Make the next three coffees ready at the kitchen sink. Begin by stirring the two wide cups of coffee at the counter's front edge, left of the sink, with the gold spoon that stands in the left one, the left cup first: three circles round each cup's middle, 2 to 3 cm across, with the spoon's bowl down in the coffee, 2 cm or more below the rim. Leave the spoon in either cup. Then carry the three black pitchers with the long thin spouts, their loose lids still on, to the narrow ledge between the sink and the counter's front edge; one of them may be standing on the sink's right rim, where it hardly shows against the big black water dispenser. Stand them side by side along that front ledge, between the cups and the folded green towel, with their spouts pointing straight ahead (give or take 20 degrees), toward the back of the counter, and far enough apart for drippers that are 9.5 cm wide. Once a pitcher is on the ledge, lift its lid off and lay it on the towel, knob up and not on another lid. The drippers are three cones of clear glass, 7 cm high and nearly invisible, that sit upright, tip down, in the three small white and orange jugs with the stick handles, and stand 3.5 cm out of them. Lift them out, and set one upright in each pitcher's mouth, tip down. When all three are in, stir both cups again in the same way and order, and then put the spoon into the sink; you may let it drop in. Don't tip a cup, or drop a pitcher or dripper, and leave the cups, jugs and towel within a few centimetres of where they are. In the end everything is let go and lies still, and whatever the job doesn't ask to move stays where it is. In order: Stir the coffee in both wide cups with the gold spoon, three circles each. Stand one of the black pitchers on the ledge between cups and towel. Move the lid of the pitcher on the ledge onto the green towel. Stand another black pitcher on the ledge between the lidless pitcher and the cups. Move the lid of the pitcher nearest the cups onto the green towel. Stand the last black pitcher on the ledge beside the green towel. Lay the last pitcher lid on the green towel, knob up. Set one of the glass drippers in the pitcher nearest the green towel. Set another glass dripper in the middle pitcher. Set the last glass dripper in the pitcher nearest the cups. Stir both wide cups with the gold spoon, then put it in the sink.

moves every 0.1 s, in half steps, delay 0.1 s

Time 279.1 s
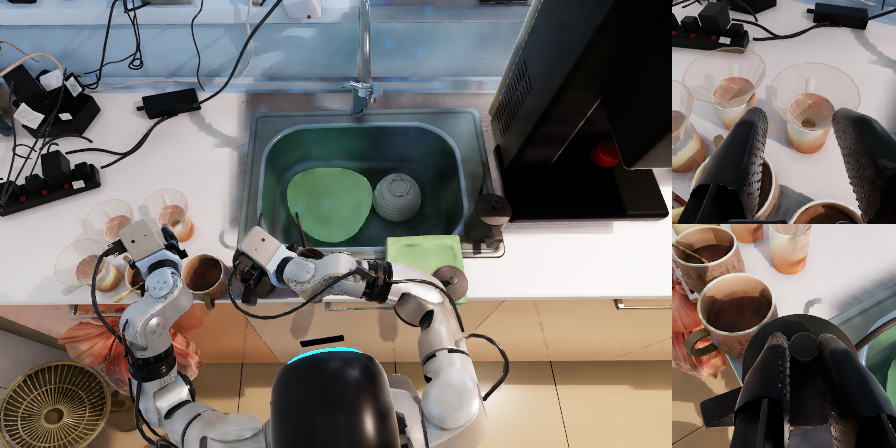C565 R457686327428551548555500584015e532668298 L414674334454539580587500549037e430678263

R625480520498546502490
R635482517500552502490
R636486511500552502490
R637502497500552502490
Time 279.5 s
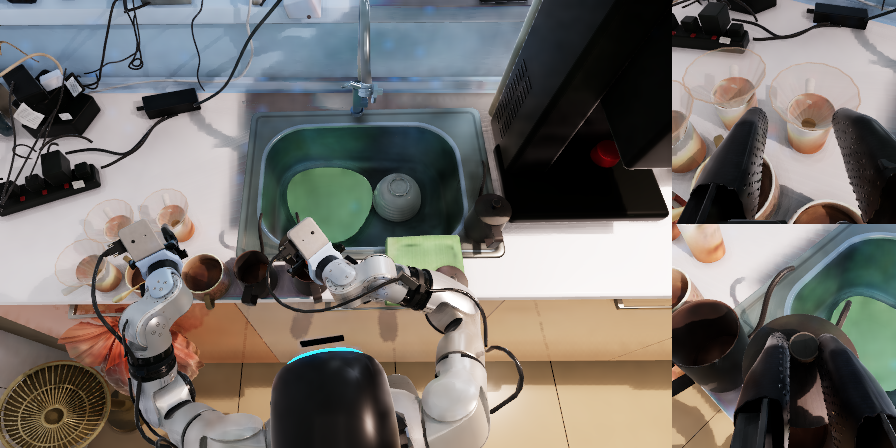C565 R480684332446551567578499563015e546672295 L414674334454539580587500549037e430678263

R637514489500554504490e567542437
R631532470500552504490e565550419
R627540464504550502490
R627544462506550500490
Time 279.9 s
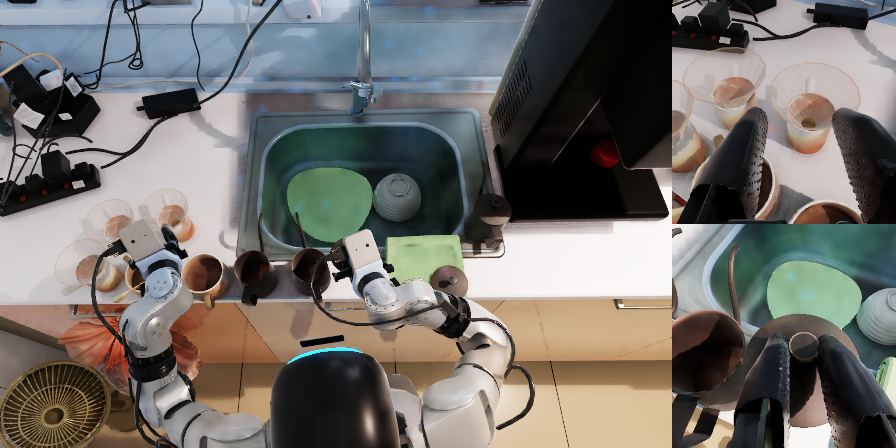C565 R505690329471553579594501534015e558679283 L414674334454539580587500549037e430678263

R622546457506548500490
R603542464506542500490
R583538470508534501490
R547538486506518502490
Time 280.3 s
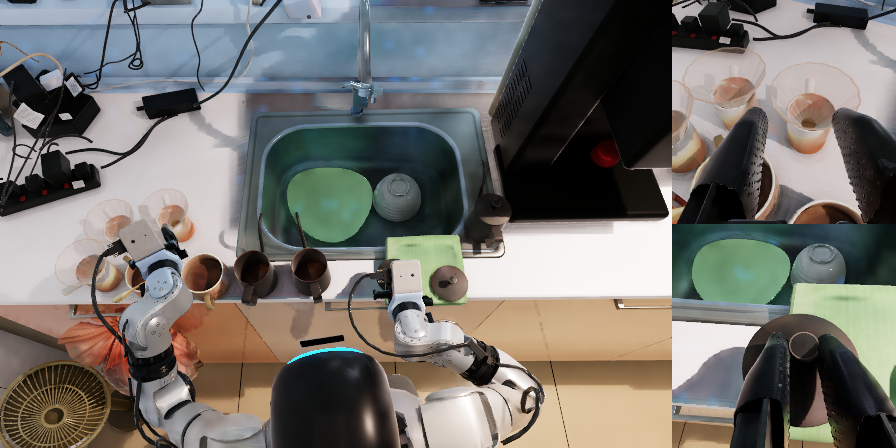C565 R528700321497552585600501503015e568683263 L414674334454539580587500549037e430678263

R521540492504508500490
R506530496
R501524492
R499516490
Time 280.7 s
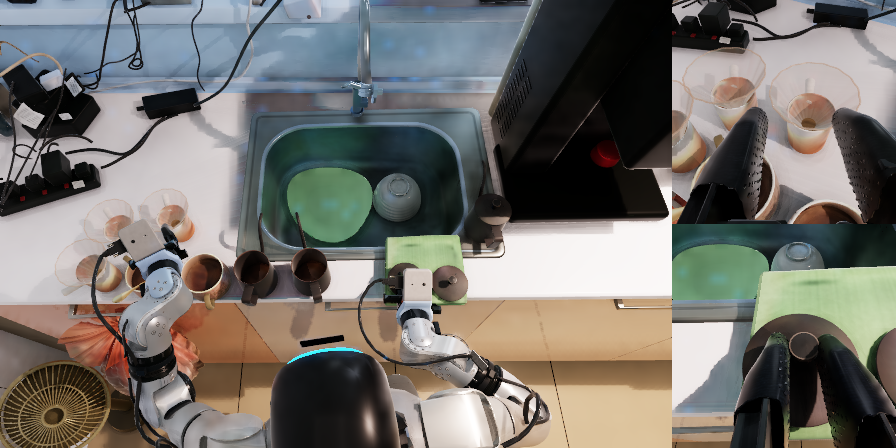C565 R531703322501549587600501498016e569683257 L414674334454539580587500549037e430678263

R499514490
R497514488
R497514488
R499512492
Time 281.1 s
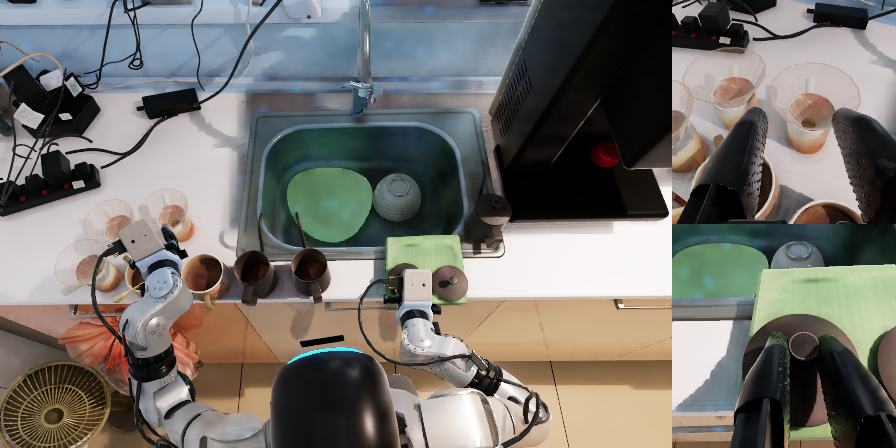C565 R531704321501550587600501499016e569683257 L414674334454539580587500549037e430678263

R498506496
R498504498
hold
hold
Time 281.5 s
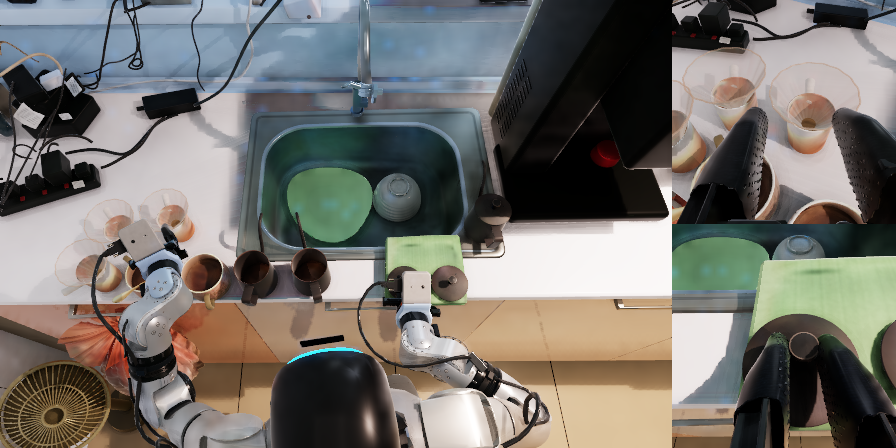C565 R531705320500551586600501499016e568683256 L414674334454539580587500549037e430678263

hold
R502500500500500500518
R500500500500500500518
R500500500500500500513
hold
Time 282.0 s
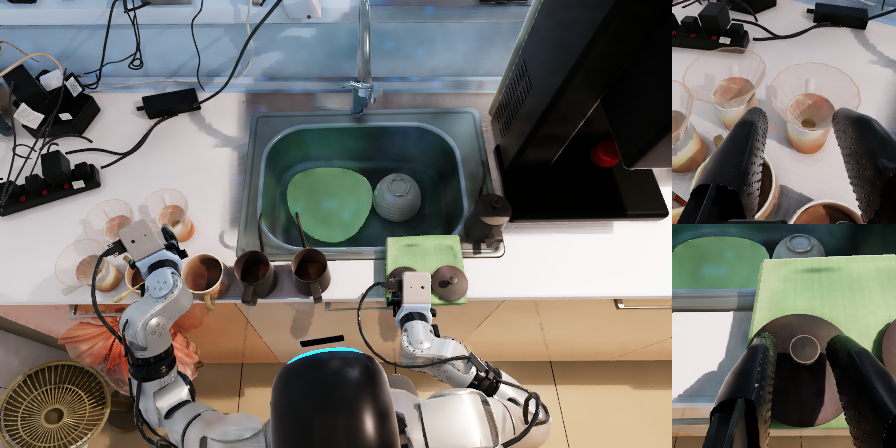C565 R531705320500551586600501499032e568683256 L414674334454539580587500549037e430678263

hold
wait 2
R501472486
R502444474
R520436479
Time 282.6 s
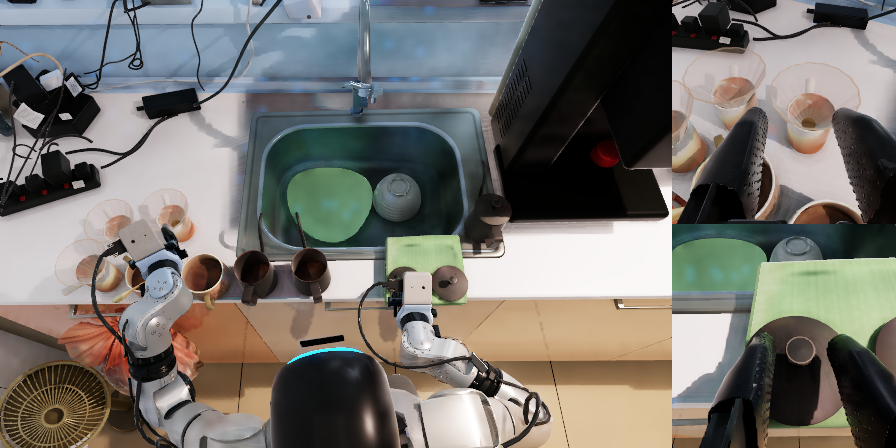C565 R531703319502550586600500498032e570682256 L414674334454539580587500549037e430678263

R541446491
R577464516500498502500
R595470536502496506500
R618472551504498504506
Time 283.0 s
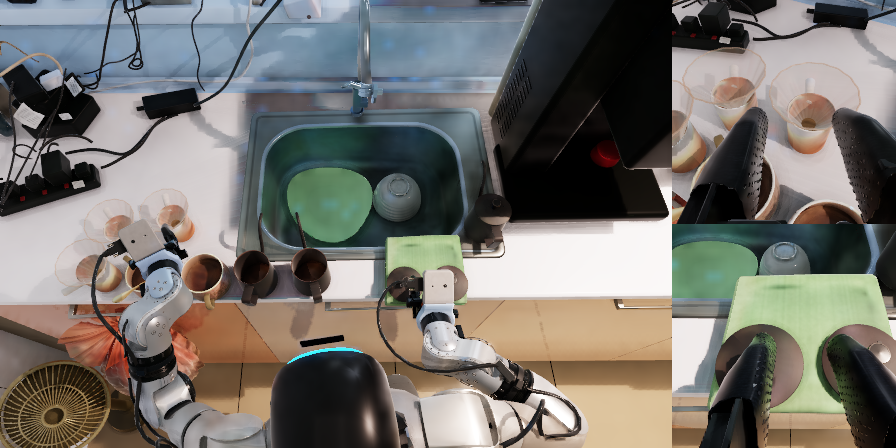C565 R541696318500553585600499500032e577671253 L414674334454539580587500549037e430678263

R628468560508500505506
R635470565510500505500
R643474565508500503500
R622480554
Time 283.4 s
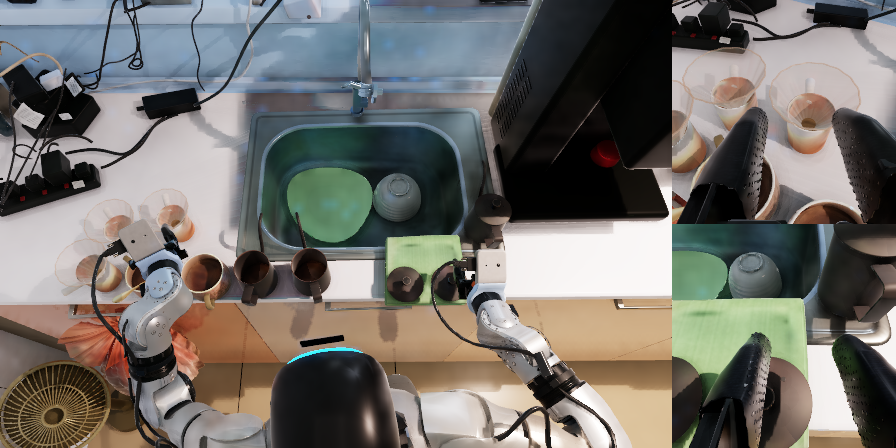C565 R562694326497552585600502502037e581659247 L414674334454539580587500549037e430678263

R599488538
R554488522
R529490510
R512492505
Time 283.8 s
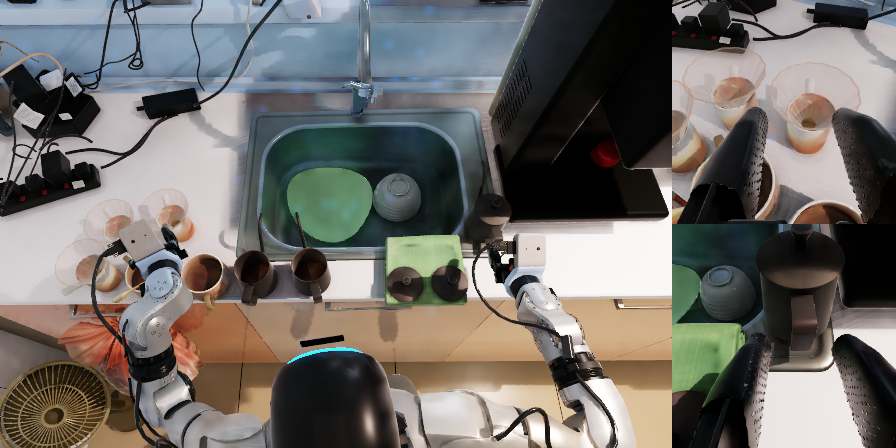C565 R576693332498551586600502501037e581657249 L414674334454539580587500549037e430678263

R508490505
R508490505
R508490505
R508492505
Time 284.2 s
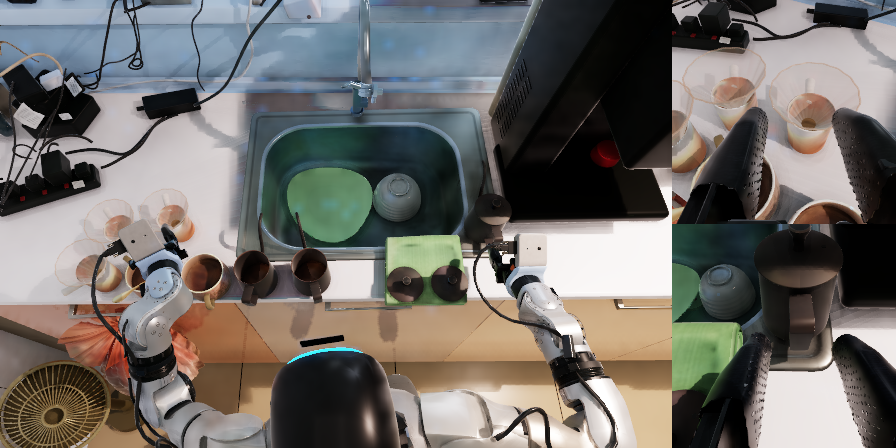C565 R577693332498552586600502502037e581657249 L414674334454539580587500549037e430678263

R504494504
R502496502
hold
hold
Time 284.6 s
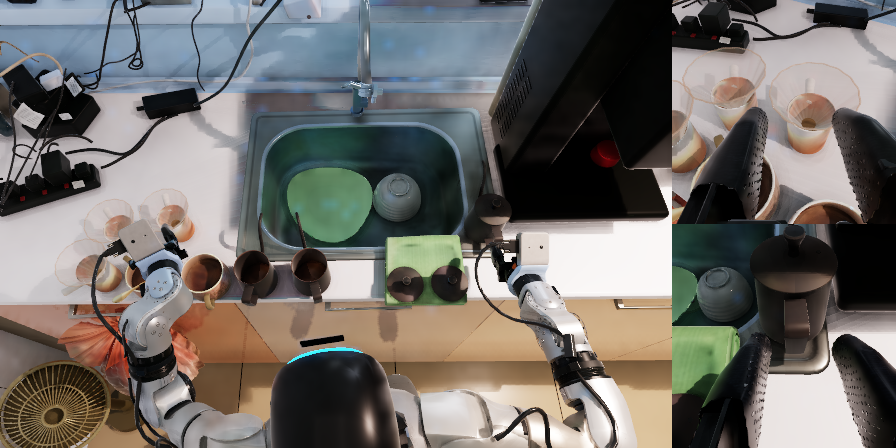C565 R577692332498551586600501501037e581657249 L414674334454539580587500549037e430678263

hold
hold
R499516512
R498530526500498500500
R499546536
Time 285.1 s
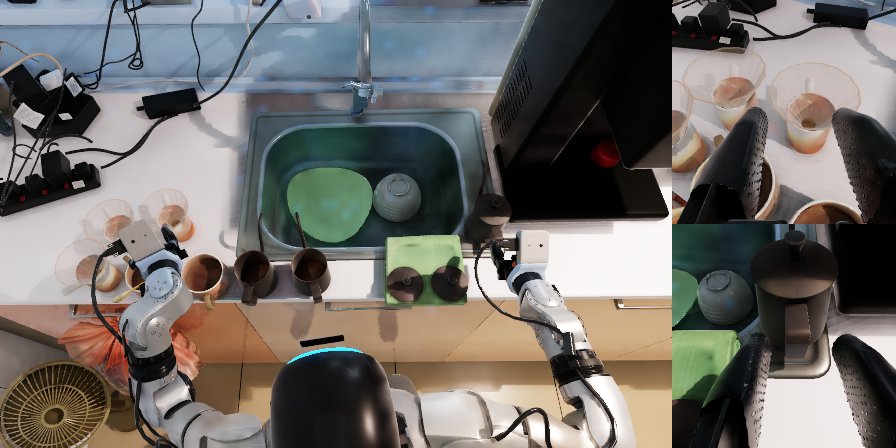C565 R577692334498550587600502502037e581658251 L414674334454539580587500549037e430678263

R501558536
R502554530
R502544526
R501528512496498498463
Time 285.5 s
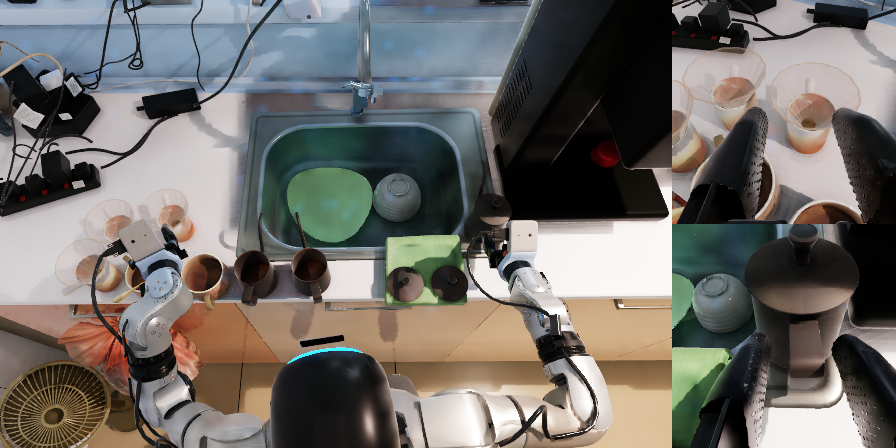C565 R577699342497549587600502502037e580663258 L414674334454539580587500549037e430678263

R500518502496498498463
R498512496498498500478
R496508498498498500484
R496508498498500500484
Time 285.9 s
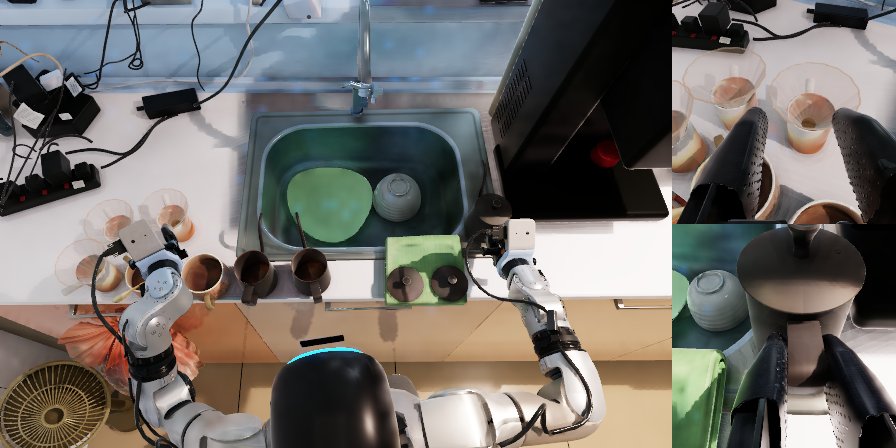C565 R577701343497550587600501503017e579665260 L414674334454539580587500549037e430678263

R496508498498500500484
R496490494
R497472488
R497462486
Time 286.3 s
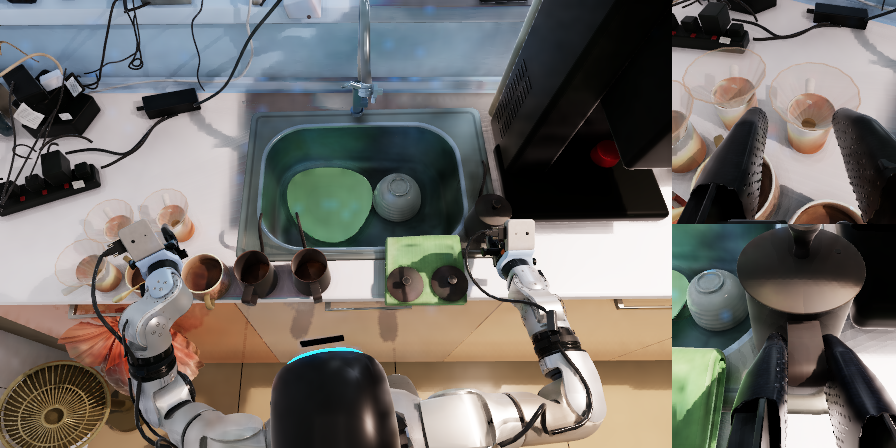C565 R577701341497552586600500503017e580663259 L414674334454539580587500549037e430678263

R496452494
R496458504506500502490
R495462512510500501490
R497472514510500501490
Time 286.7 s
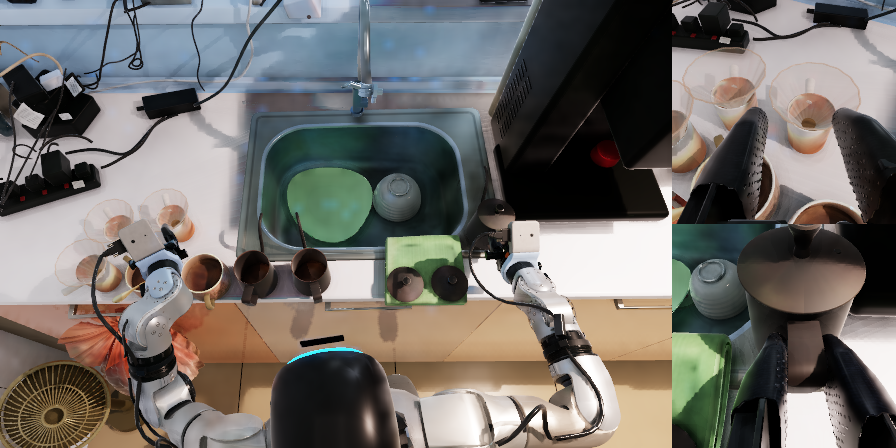C565 R577698339497554584600501502017e581660257 L414674334454539580587500549037e430678263

R499476512508500501490
R499476512508500501490
R501476512508500501490
R499480510508500499490
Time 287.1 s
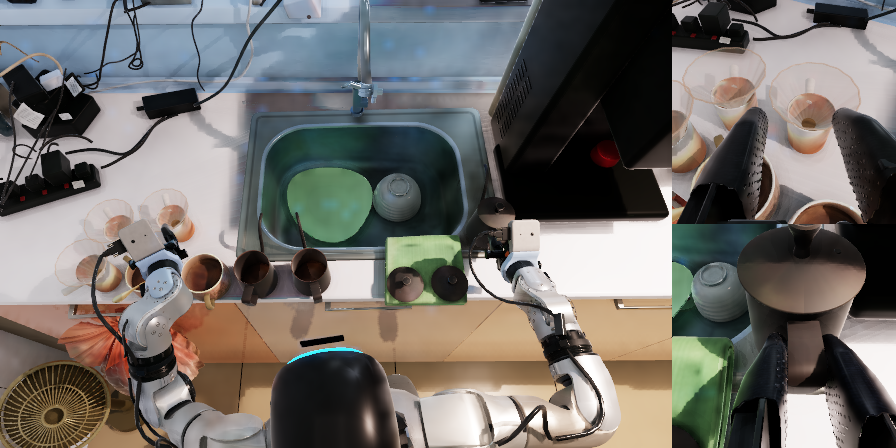C565 R577697339497554584600501502017e581660257 L414674334454539580587500549037e430678263

R499484508506500500490
R500490504
R500496502
hold
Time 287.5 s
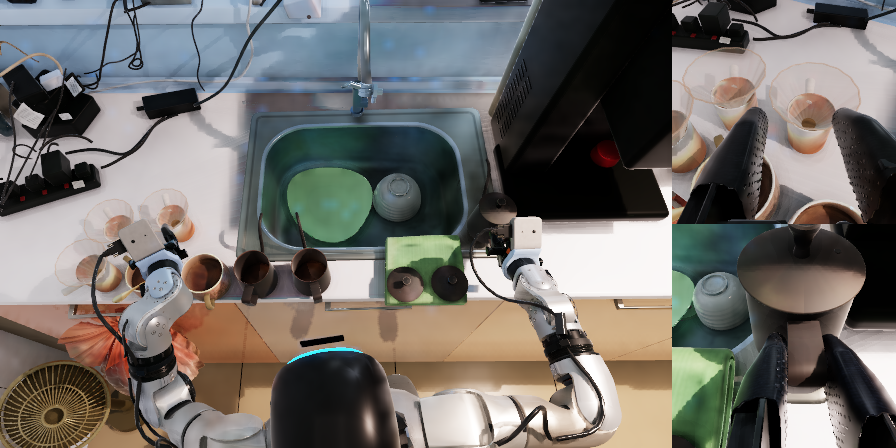C565 R577695340497551586600501502017e581659257 L414674334454539580587500549037e430678263

hold
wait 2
R485484509500484500490
R471468518500470500490
R439462509498464498490
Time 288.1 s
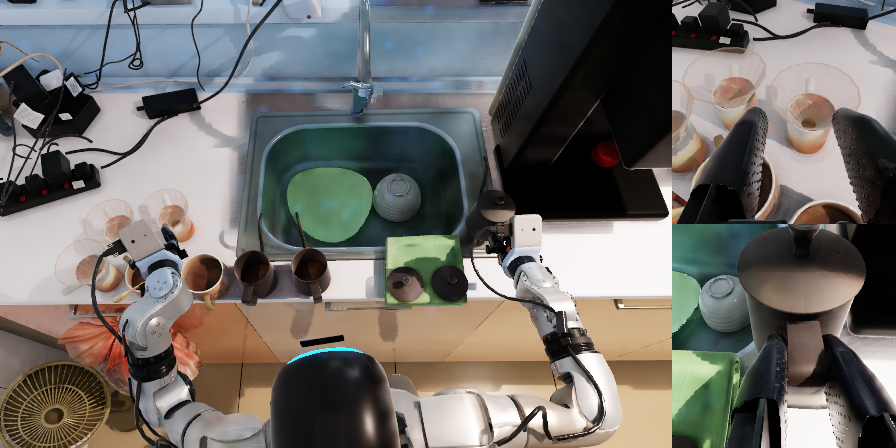C565 R575692342492550586600502508017e581658258 L414674334454539580587500549037e430678263

R418472496496464498490
R384486471496470500490
R365490459498476502490
R356494448498482502490
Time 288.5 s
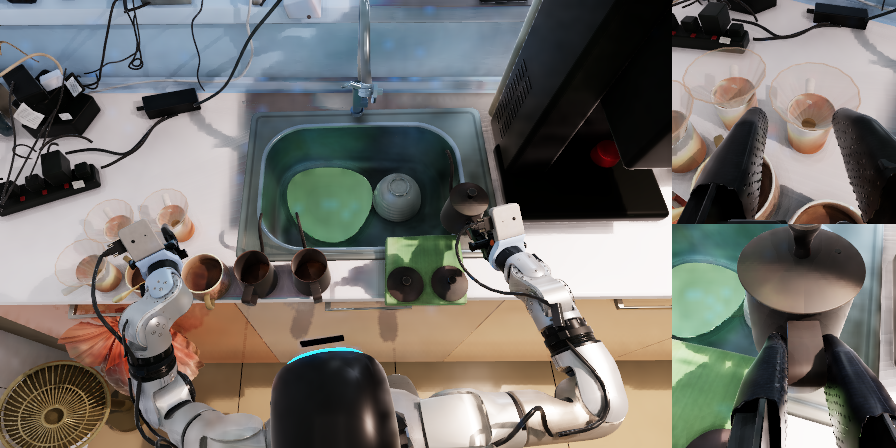C565 R560687341476551583596500527017e581655260 L414674334454539580587500549037e430678263

R356498444498486502490
R358504441498490502490
R363514437496490502490
R374522438494492500490
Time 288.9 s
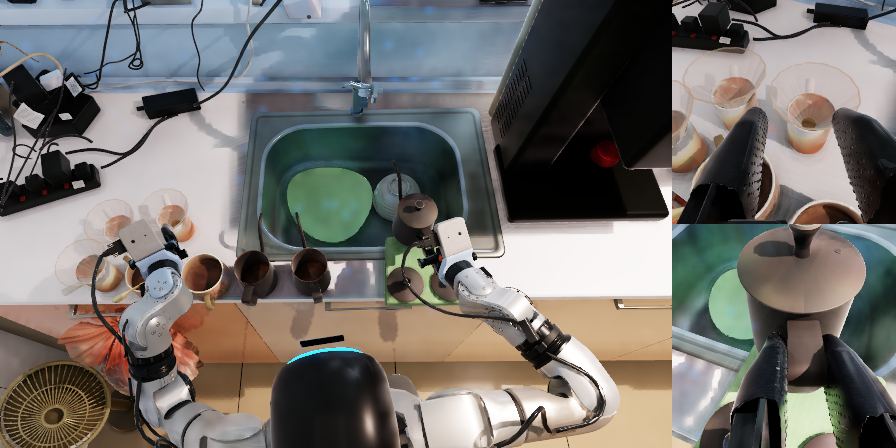C565 R535684333469548582594501535017e579659263 L414674334454539580587500549037e430678263

R387530437492494497490
R409544439492502495490
R425554438492510493490
R452562442494522494490
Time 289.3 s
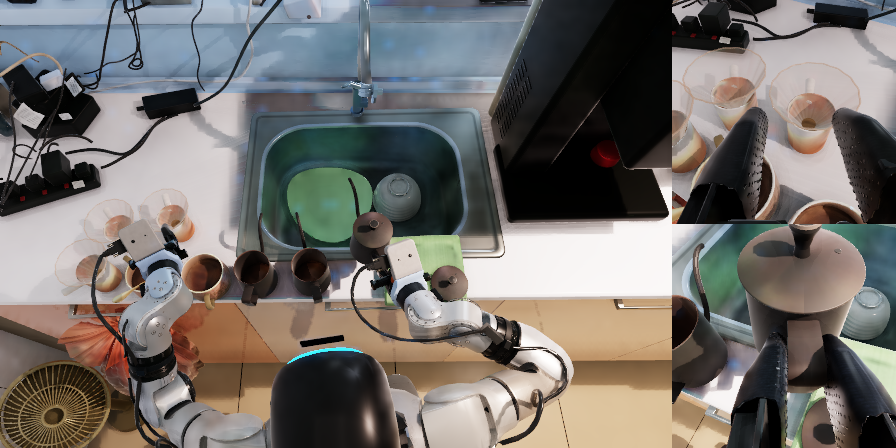C565 R516687324468549581594504535017e572671272 L414674334454539580587500549037e430678263

R468560443498528494490
R488554455500524494490
R493542465502516494490
R496538480502508494490e479532458
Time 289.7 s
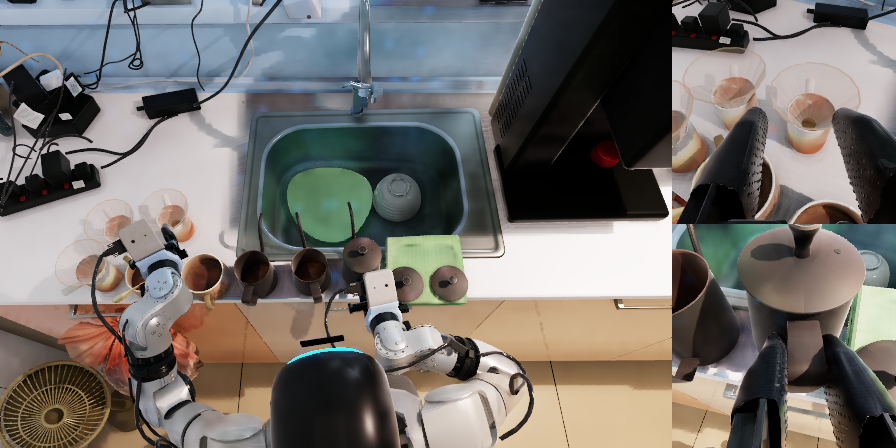C565 R511697317483551584598502519017e562685271 L414674334454539580587500549037e430678263

R489540485e485526459
R489526489
R489510493502494498490
R489506493
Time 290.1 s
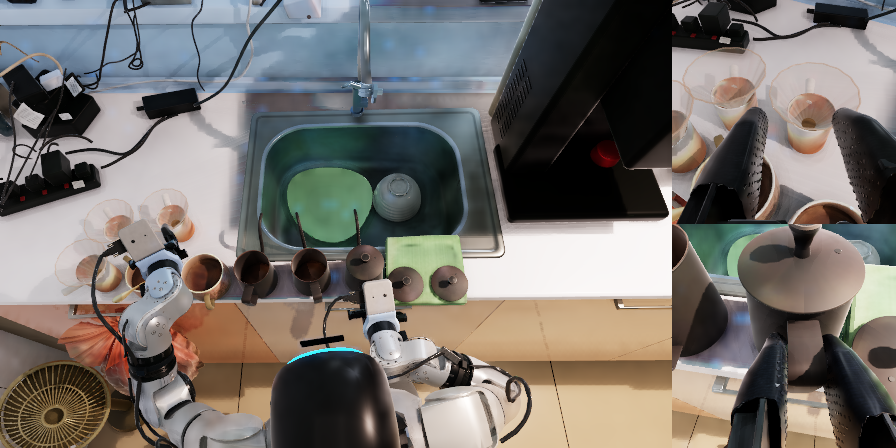C565 R512701315486551585599501515017e560688265 L414674334454539580587500549037e430678263

R489506491
R491506491
R491506493
R491508493
R491508491
R491506491
R491506491
R491508491
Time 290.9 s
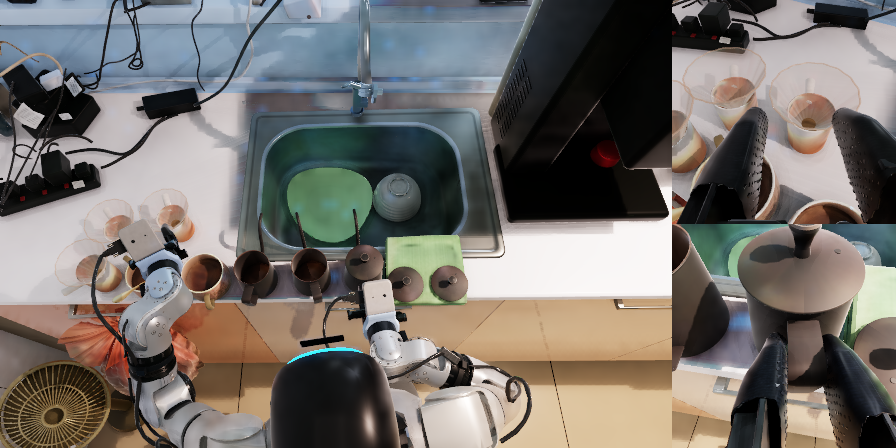C565 R512701315486550585599501516017e560688265 L414674334454539580587500549037e430678263

R491508493
R491508493
R491506491500496500518
R491506491500496500518
R491506489498496500513
R489508487496494500500
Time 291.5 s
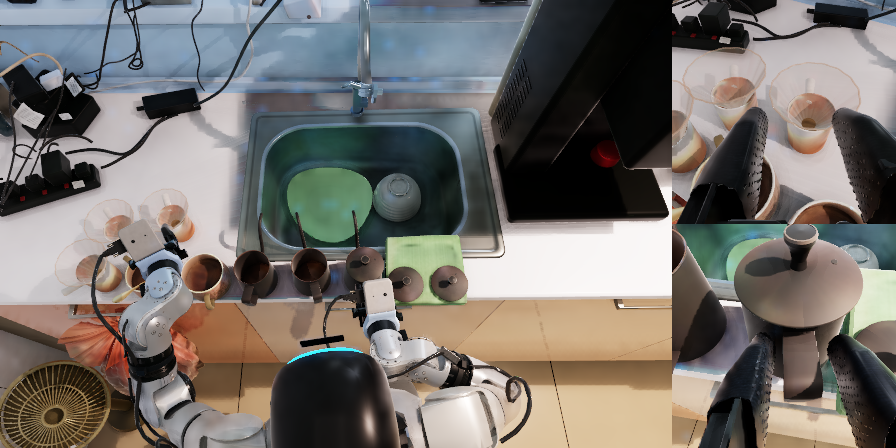C565 R512701316487549586599501515033e560688265 L414674334454539580587500549037e430678263

R489508487496496498500
R491504489
R496502494
R500480498
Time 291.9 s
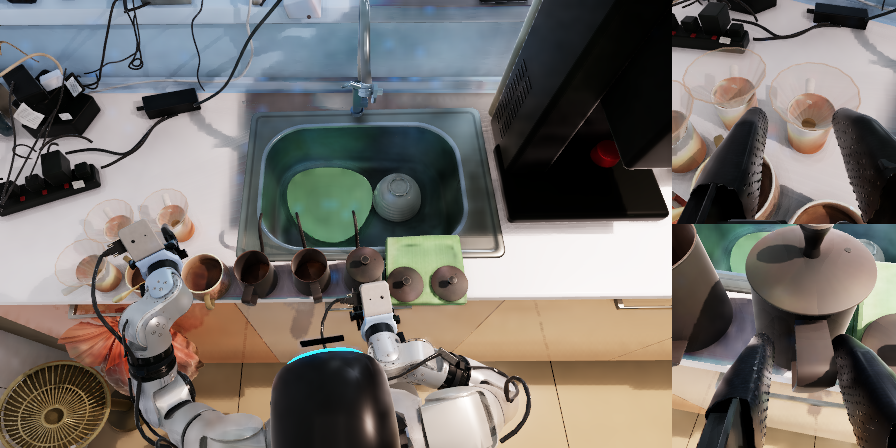C565 R511702315486551585599500516033e560689265 L413674334454539580587500549037e430678263

R498460500
R500452502498490500500
R502454504496484500500
R507462509492466497500
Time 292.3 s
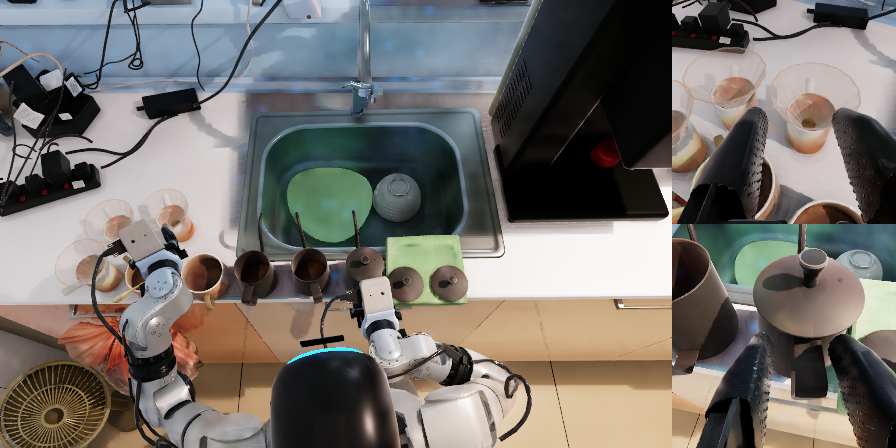C565 R511696315483551585598500519033e561686269 L413674334454539580587500549037e430678263

R507466515488452497500
R507470515486446497500
R503468514486448501500
R505472516488454501500
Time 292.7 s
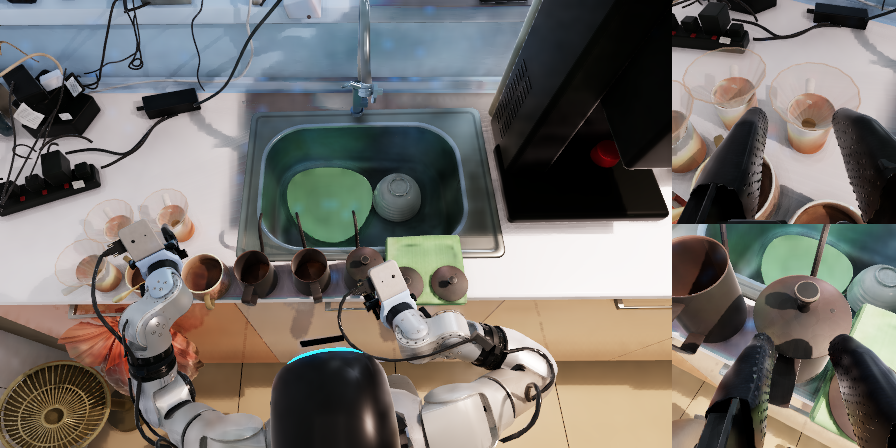C565 R513691317460558571587498550033e572671273 L413674334454539580587500549037e430678263

R506472521490458499500
R505474518494466500505
R509478519494474500505
R507484515498488500500
